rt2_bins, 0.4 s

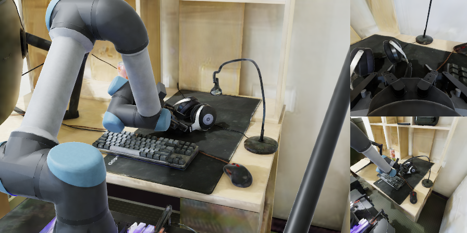R 650 -11 61, 41 -73 -55, -89 -45 -6, 85. Camera -620 -460 660, 86 33 -39, 36 -93 0

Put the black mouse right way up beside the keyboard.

0 125 132 144 125 129 132 0
